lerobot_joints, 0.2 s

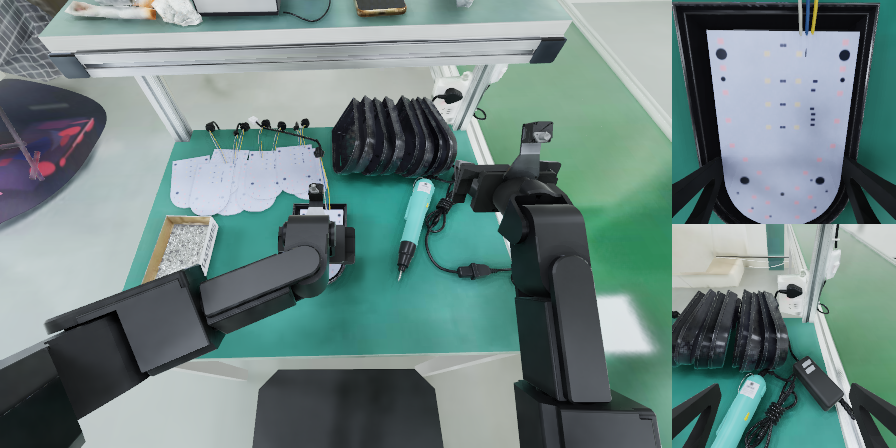R joints 2 5 -2 -112 -4 0 43, 555 -231 190, 92 -1 -39, 0 -100 1, 99. L joints 26 -17 -69 97 31 66 -72, 475 62 35, 31 -2 -95, -2 -100 2, 92. Torso joints 0. Base. Camera 218 24 581, 50 1 -87, 0 -100 -1
{"right_j1.pos": 1.7, "right_j2.pos": 5.0, "right_j3.pos": -1.7, "right_j4.pos": -112.4, "right_j5.pos": -4.5, "right_j6.pos": -0.2, "right_j7.pos": 43.5, "right_grip.pos": 99, "left_j1.pos": 26.0, "left_j2.pos": -17.1, "left_j3.pos": -69.1, "left_j4.pos": 96.9, "left_j5.pos": 30.7, "left_j6.pos": 66.0, "left_j7.pos": -71.9, "left_grip.pos": 92, "t1.pos": 0.0, "forward.pos": 0.0, "left.pos": 0.0, "turn_left.pos": 0.0}

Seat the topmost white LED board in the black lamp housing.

{"right_j1.pos": 1.7, "right_j2.pos": 5.0, "right_j3.pos": -1.7, "right_j4.pos": -112.4, "right_j5.pos": -4.5, "right_j6.pos": -0.2, "right_j7.pos": 43.5, "right_grip.pos": 99, "left_j1.pos": 26.0, "left_j2.pos": -17.2, "left_j3.pos": -69.1, "left_j4.pos": 96.9, "left_j5.pos": 30.7, "left_j6.pos": 66.0, "left_j7.pos": -71.8, "left_grip.pos": 100, "t1.pos": 0.0, "forward.pos": 0.0, "left.pos": 0.0, "turn_left.pos": 0.0}
